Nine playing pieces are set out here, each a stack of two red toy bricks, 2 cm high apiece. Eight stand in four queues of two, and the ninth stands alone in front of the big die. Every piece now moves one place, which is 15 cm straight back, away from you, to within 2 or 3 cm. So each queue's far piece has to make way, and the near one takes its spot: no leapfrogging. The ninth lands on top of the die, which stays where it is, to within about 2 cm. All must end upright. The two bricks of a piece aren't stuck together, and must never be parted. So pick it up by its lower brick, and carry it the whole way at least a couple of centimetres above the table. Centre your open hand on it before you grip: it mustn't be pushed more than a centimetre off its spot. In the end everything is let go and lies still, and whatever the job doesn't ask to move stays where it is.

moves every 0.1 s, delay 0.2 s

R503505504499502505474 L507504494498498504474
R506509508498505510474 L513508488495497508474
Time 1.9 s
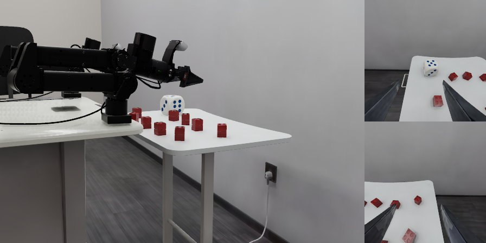C510 R511524555586524545546503411083 L445527682589526537539495408084

R512510514498510516485 L523507482492493513484
R517510517498513519500 L531505480490489515500
R521517522498515522500 L541510471488487516500
R523523526498516523500 L546516466487486517500
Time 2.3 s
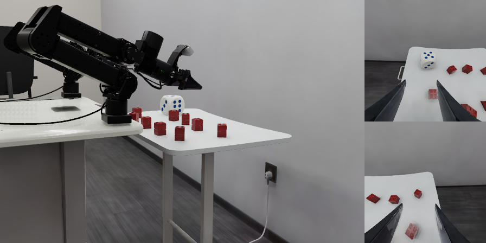C510 R513532560581546535538504407058 L452534673580549536543496410058

R524527527498516523500 L548520462486486517500
R523530526497516524500 L545524462486487519500
R520535522496515525500 L543530465487488521500
R518538519496515526500 L541535465487489522500
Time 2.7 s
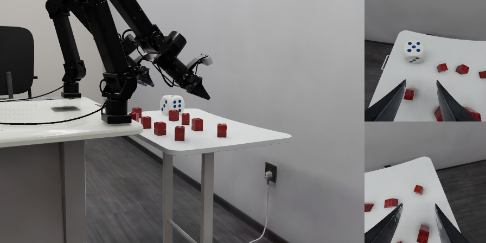C510 R522542571568572517518506402057 L471541659559572536557495418058

R513536512496514526500 L531537474487490522500
R509532507495513526500 L522536483487491522500
R502523502496509520500 L511526493491493517500
R498516498497506514500 L503518500494495512500
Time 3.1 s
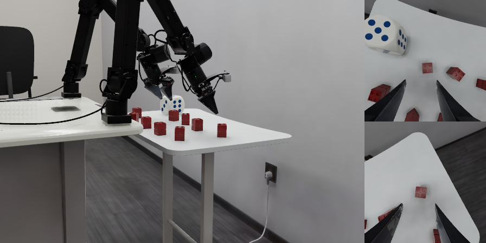C510 R530555578544590501499502400057 L486555648533590528567498426058

R496507498498503507500 L498508502497497506500
R497502498499502503500 L498502501499499503500
R498500499 L498499501
L498499500
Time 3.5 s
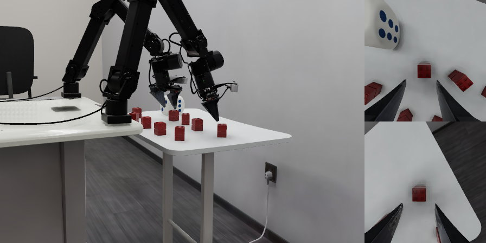C510 R530559577533594497493499400057 L487560649523594525571501430058

R498500499 L498499501
R497501499 L498499501
R498501500
hold
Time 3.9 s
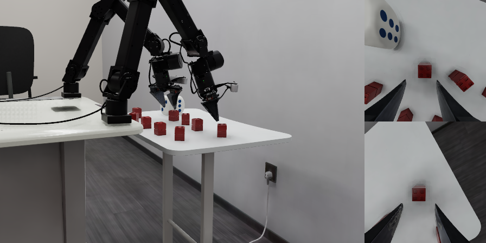C510 R530559577533594497493499400057 L487560649522594525571502430058

hold
hold
hold
R504510501 L506508501
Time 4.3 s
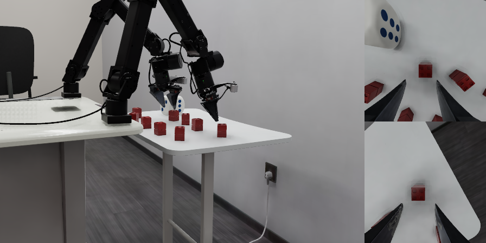C510 R529559577533594496493499400057 L487560649522594525571502430058

R509520501 L511517503
R511525502 L512524504
R513523502 L511524504
R510518502 L510519503
R509514501 L507514502
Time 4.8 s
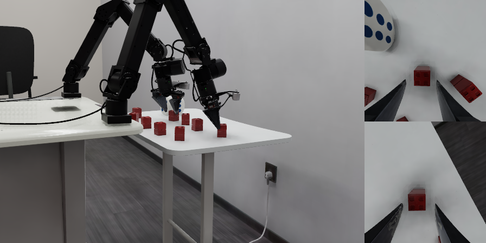C510 R531566577531595495492498400057 L490566650521594525571503430058

R506509501 L505509501
R505506501 L503507501
R503502501 L502504500
R502501500 L501502500
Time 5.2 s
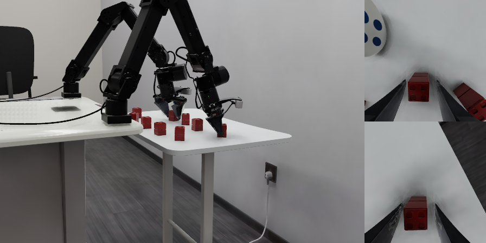C510 R534572577532595496492498400057 L492571651522594525571502430058

hold
hold
hold
hold
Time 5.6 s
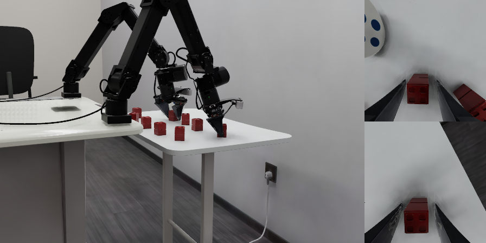C510 R534572578532595496492499400057 L492571651522594525571502430058

hold
hold
R500500500500500500466 L500501500500501500467
R500500500500500500466 L500500500500501500467
R500500500500500500480 L500500500500500500479
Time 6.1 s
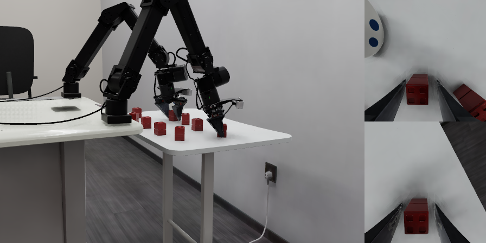C510 R534572578533594496492499400045 L492572651522594525571502429045

R500500500500500500493 L500500500500500500493
R500500500500500500493 L500500500500500500493
R500500500500500500493 L500500500500500500493
R500495500 L500494500500500500504
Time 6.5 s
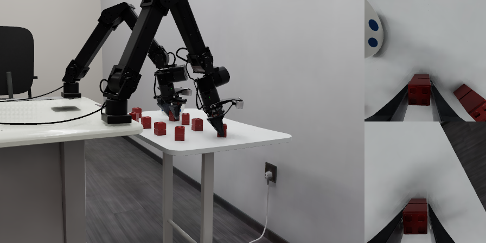C510 R534572577533594496492499400031 L492572651522594525570502429031

R500489500 L500489500
R503478501 L503478501500500500490
R507469504 L507469502
R524474512 L524473511500500499504
R537484518 L538483520
R548494522 L548494527
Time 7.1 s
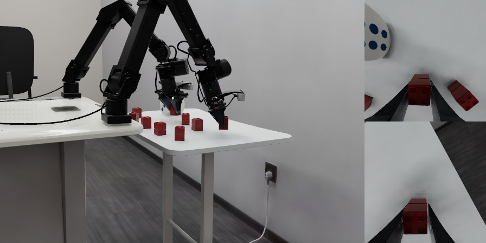C510 R538563580533594497492500400031 L496563652523594524571501429031

R549499523 L548499528
R549501524 L548501525
R547502523 L547502524
R531512515 L531512517
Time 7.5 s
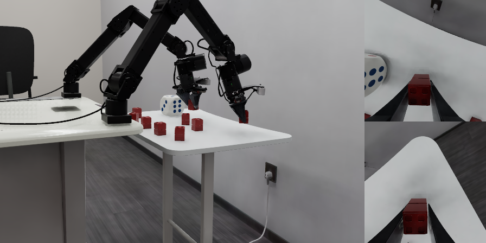C510 R559562590534594497492500400031 L517562662524594525571500430031

R517522508 L515522510
R505523503 L505522504
R502516502 L503516498
R503507502 L504507498
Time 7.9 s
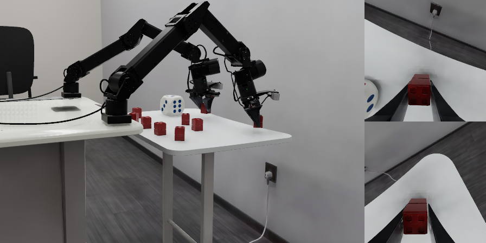C510 R567570594531595496492498400031 L524570669520595525571503430031

R502504501 L503504499
R501503500 L501502499
R500501500
hold
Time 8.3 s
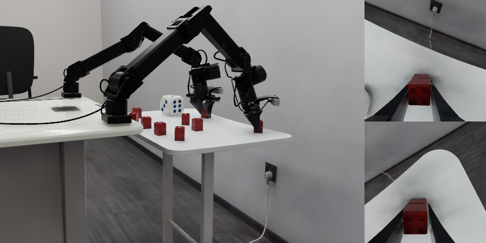C510 R568572595532595496492499400031 L525572669522594524571502430031

hold
R499501500500500500516 L501500499500500500516
R499501500500500500516 L500500499500500500516
R500500500500500500511 L500500499500500500511
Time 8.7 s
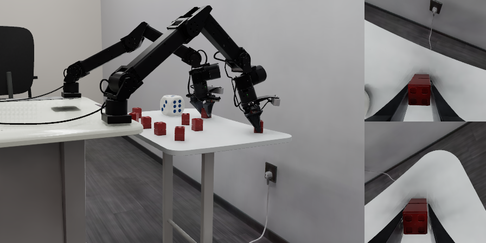C510 R567572595532595496492499400035 L525572669522594524571502430035

R501498501
R501498501
hold
hold
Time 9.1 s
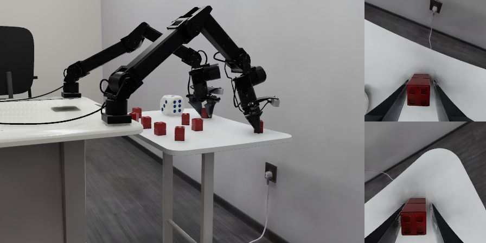C510 R567572595532595496492499400046 L525572668522595524571502430046

R497490501500500500511 L499493499500500500512
R494481501500500500511 L498487497500500500512
R487465500500500500506 L495477494500506500507
R482454501 L494468493500512499500
R463458492500499500500 L491462488500517499500
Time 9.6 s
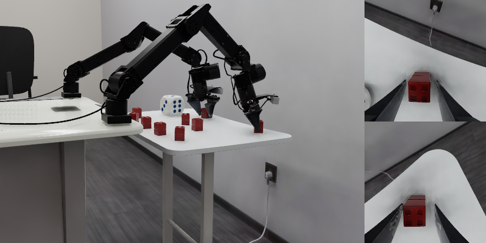C510 R565567595532595496493499400056 L524569667521595524570503428057

R448466482 L488461483500518499500
R440481475 L482469473500518499500
R441491475 L478478467499518499500
R440497473 L476489464499518500500
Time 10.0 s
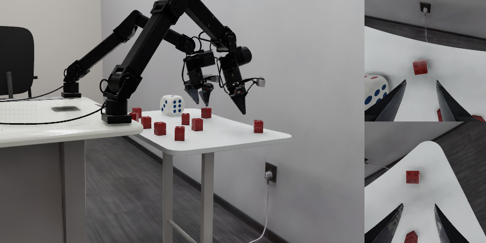C510 R547553589531595497495498400056 L519556661526595519553502415057

R440498473 L477494464500518499500
R441498473501500497500 L478497463500517498500
R440499473 L478497462500517498500
R440500472 L478499462499517498500
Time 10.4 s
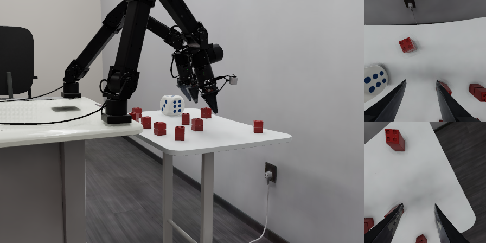C510 R522553578531595497496499400056 L509554647528595512533502406057

R440500472 L478501463499517499500
R450506474 L485507469499517499500
R459512476499502500500 L491511475499516498500
R479515483 L498511486499512498500
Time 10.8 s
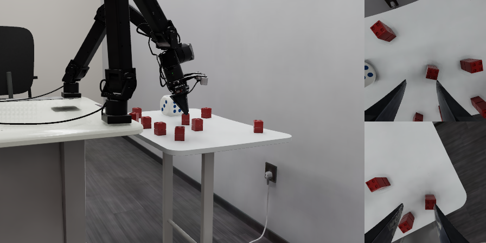C510 R500553568532595499498500400056 L500555633530595505512501401057

R494514491 L502508493500508498500
R502508497 L504504498500504499500
R502503498 L502503500
R501501498 L501502500
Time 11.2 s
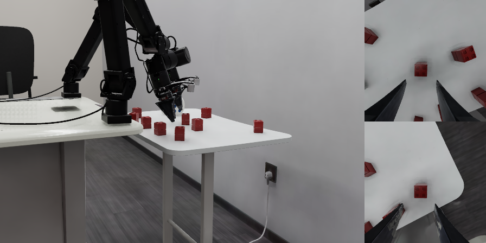C510 R494558564532595499497500400056 L499558629532595501500501400057

R501501497
R501501497
R501501497
R501501498
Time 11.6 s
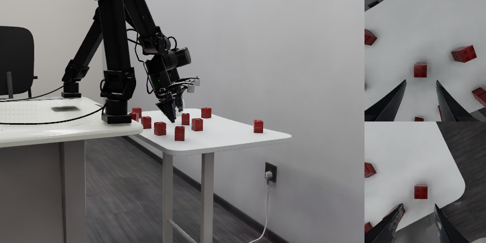C510 R494558564532595499497500400056 L500558629532595501499501400057

hold
hold
hold
hold
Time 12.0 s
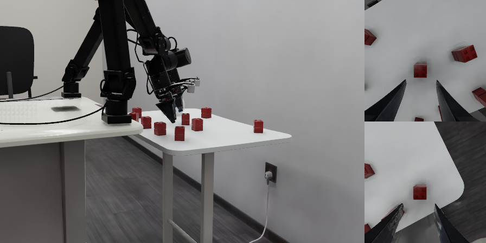C510 R494558564533594498496499400056 L500559629532595500499501400057

R504511500 L504510501
R509521499 L508520502
R511525500 L510525503
R512524503 L511523501500499499500
R509520504 L510517499
R507516504 L508514499
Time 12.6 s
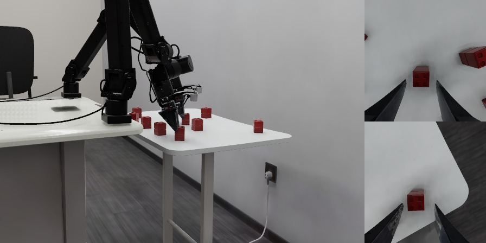C510 R498567562533594496494498400056 L502567630530595501500501400057

R504510504 L506508500
R502507503 L505505500
R500503503 L504502500
R499502502 L502500500
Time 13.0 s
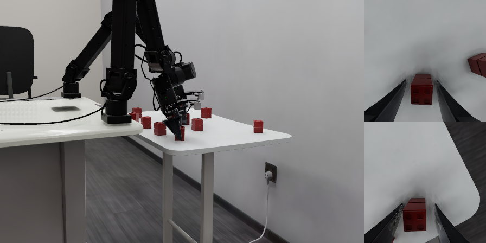C510 R500571563533594497495498400056 L504571631531595501501501400057

hold
hold
hold
hold
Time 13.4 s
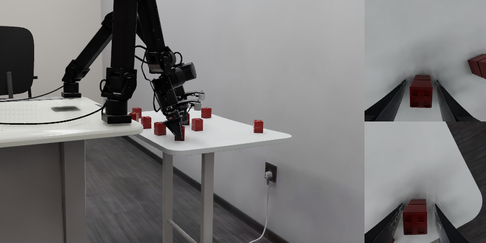C510 R500572563534594497495499400056 L504572631531595501501501400057

hold
hold
hold
R500500500500500500467 L501499500500500499467
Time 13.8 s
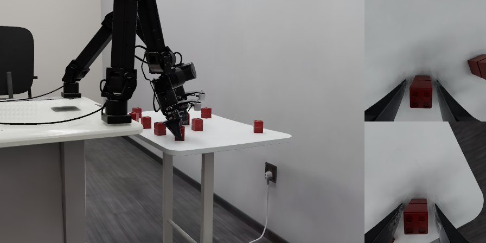C510 R500572563533594498496499400056 L504572630531595501501501400057

R500500500500500500467 L501499500500500499467
R500500500500500500480 L501499500500500499479
R500500500500500500493 L501499500500500500493
R500500500500500500493 L501499500500500500494
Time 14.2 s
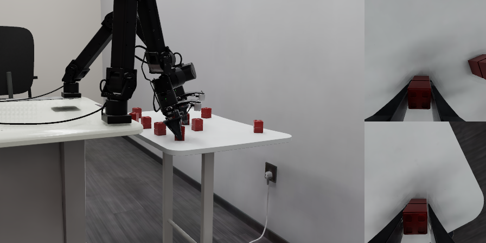C510 R500572563533595498496499400031 L504572630532595501501501400031

R500500500500500500493 L500499500500500500494
R500494500 L499494500500500500504
R500489500 L500489500
R503479501 L503480502
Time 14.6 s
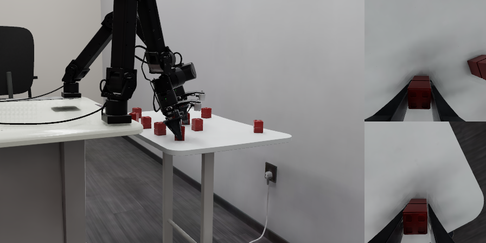C510 R500572563533595498496499400031 L505572630532595501501501400031

R505473501 L505473503
R522478508 L522477511
R537487514 L537486519
R550494521 L547499528
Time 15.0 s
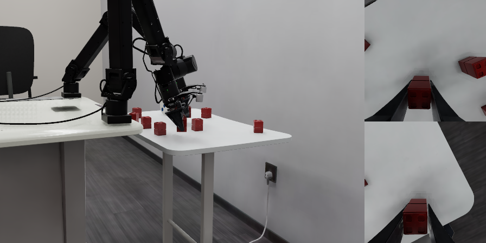C510 R504563565533594498495500400031 L509562631534594500500500400031

R553497523 L546506528500501504500
R552500523 L545507525500502503500
R550502522 L543507523500502503500
R534512515 L528519515500501504500
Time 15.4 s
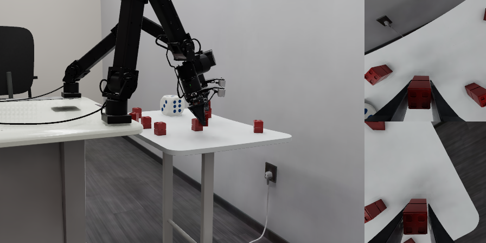C510 R524562575533594498495500400031 L530560643535594502502501400031

R519522508 L511531507499501505500
R507522504 L500531499499502504500
R505516504 L498523498
R504508504 L501512499
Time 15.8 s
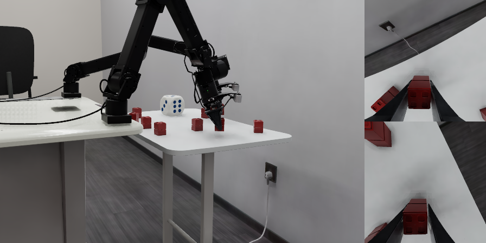C510 R532569578531595497496498400031 L538568648531595502501502400031

R502505502 L503504498
R501502501 L503500498
L502500498
hold
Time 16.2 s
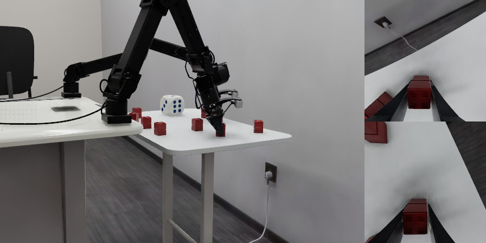C510 R533572579532595498496499400031 L537572648531595502501502400031

hold
hold
hold
hold
hold
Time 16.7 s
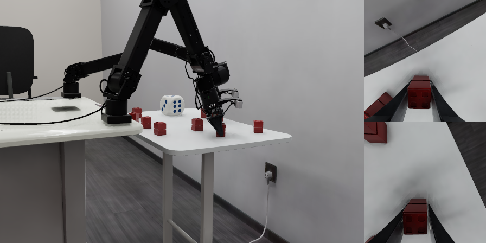C510 R533572579532595498496499400031 L538571648532595501501501400031

hold
hold
hold
R500499500500500499516 L500500500500500500516
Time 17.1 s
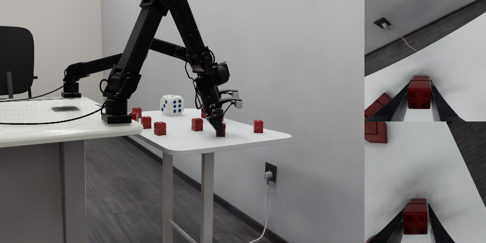C510 R533572579532595498496499400031 L538572648532595501501501400031

R500499500500500499516 L499500500500500500516
R500500500500500500511 L500500500500500500511
L500499500
L501497500
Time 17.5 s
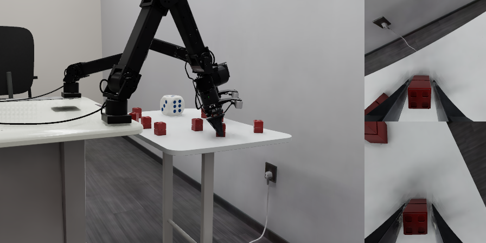C510 R534572579532595498496499400046 L538572648531595501501501400045

hold
hold
R498496500500500500511 L497490500500500500512
R497492500500500500511 L494481500500500500512
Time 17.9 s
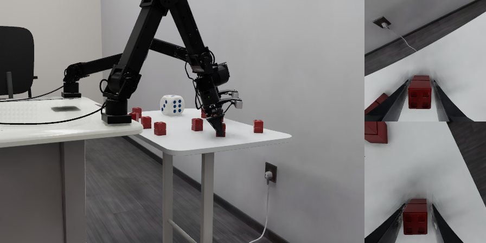C510 R534572579532595498496499400046 L538572648532595501501501400045

R495485500500497500506 L489465500500501499507
R492481500499494500500 L485455499500502499500
R490476500499492500500 L468457496500503499500
R488474500500491501500 L451464493500504499500
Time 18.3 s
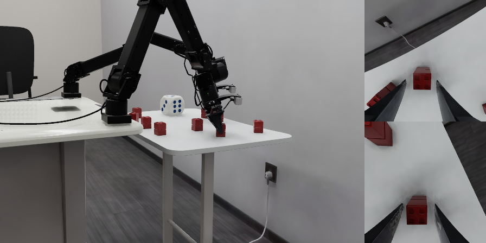C510 R532567579533594499499499400056 L534562648531595501500501400057

R485475504500491501500 L442479490499504499500
R482477508499490501500 L442489489499504497500
R478483513499490501500 L439498489499504497500
R478486516500491501500 L439499489500504497500
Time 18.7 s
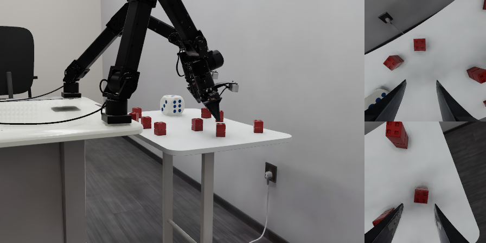C510 R528557581533594503510499401056 L511553645529596499495501400057

R478492520500491501500 L441498489500503497500
R479495521500491501500 L440498490500503498500
R480499523500492501500 L438499491500503498500
R481500524500492500500 L438500492
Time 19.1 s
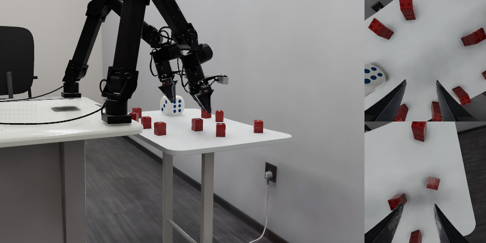C510 R519553588532595506523499403056 L485552640530595496489500401057

R481505524500492500500 L438501491500502498500
R483508523500492500500 L437502492500502499500
R490511519500493500500 L447507493500502499500
R496513516501493499500 L458513494501501500500
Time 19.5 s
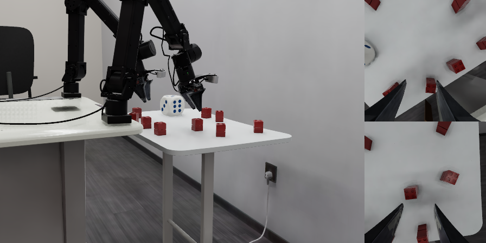C510 R512554596530595510534499406056 L460552636532595494483499401057

R500512510501495499500 L478515497
R501509506501496500500 L493514499
R500505503 L502509500
R499503502 L502505501
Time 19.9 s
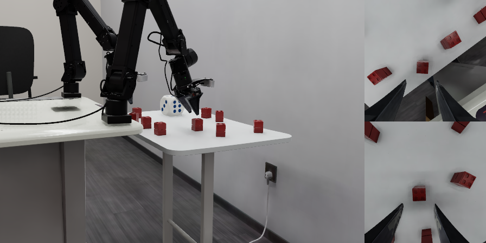C510 R511558600531594512540499408056 L448556634531595493481499402057

R499502501 L501502501
R499502500 L500502502
R500502500 L500502502
R500502501 L500502502
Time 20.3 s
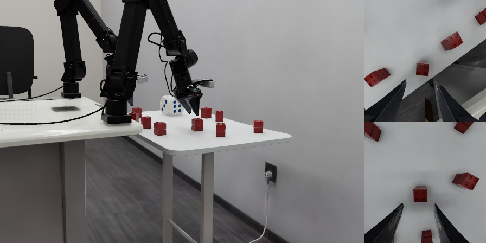C510 R511558601530594513541499409056 L449557634532595493481499402057

L500502502
hold
hold
hold
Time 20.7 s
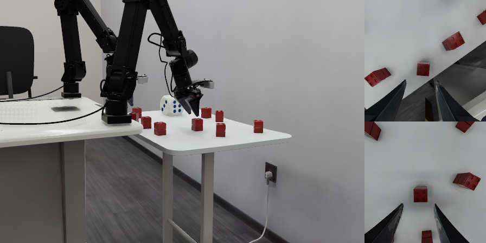C510 R511559601530595513541499409056 L449557634532595494482500402057

hold
R503510500 L504511498500503500500
R507519501500499500500 L509522496500505500500
R508524501 L511527494499506499500
R508524503 L512525493499505499500
R507519503 L510519494499503499500
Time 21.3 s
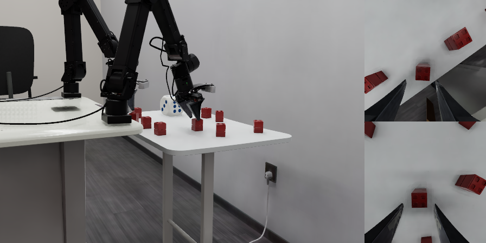C510 R513565601529595513542499409056 L451564634531595495479502402057

R505514503 L508515495
R504508502 L507509496
R502506502 L505506497
R502502502 L503502498
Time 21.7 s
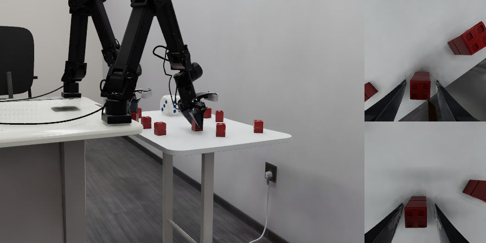C510 R514571602529595513542499409056 L453571633531595495477502403057

L502500498
L501499498
L500499498
hold
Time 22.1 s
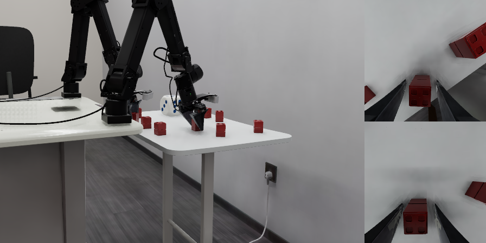C510 R515572602530595513542499409056 L454572633532595494477502403057

L500500498
hold
hold
R500500500500499500468 L500500500499500500467
R500500500500499500468 L500500500499500500467
